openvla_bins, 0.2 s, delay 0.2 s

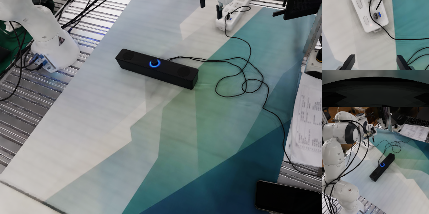R 179 -347 954, 20 52 83, 57 63 -53, 80. Camera 779, -17 -51 -84

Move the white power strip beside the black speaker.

141 119 133 126 120 115 254
